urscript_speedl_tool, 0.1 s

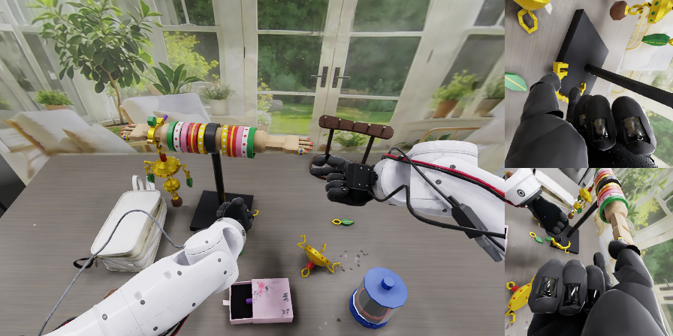R 131 398 430, -78 -10 62, -4 -98 -20, 22, tips -16 -137 204, -5 -158 197, -10 -117 108, 4 -115 106, 15 -113 97. L -65 624 433, -31 92 25, 41 -11 91, 26, tips -15 140 197, -4 161 185, -8 129 111, 4 125 96, 20 119 86. Camera 690, -1 68 73, 100 1 0

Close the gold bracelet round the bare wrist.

speedl(in_tool([0.000, 0.000, 0.000, 0.00, 0.00, 0.00]), a=5) # right
rq_move(192) # right
set_thumb([0.000, 0.000, 0.000]) # right
set_index([0.000, 0.000, 0.000]) # right
set_middle([0.000, 0.000, 0.000]) # right
set_ring([0.000, 0.000, 0.000]) # right
set_little([0.000, 0.000, 0.000]) # right
speedl(in_tool([-0.015, -0.002, -0.024, -0.32, 0.20, 0.64]), a=5) # left
rq_move(178) # left
set_thumb([0.000, 0.000, 0.000]) # left
set_index([0.000, 0.000, 0.000]) # left
set_middle([0.000, 0.000, 0.000]) # left
set_ring([0.000, 0.000, 0.000]) # left
set_little([0.000, 0.000, 0.000]) # left
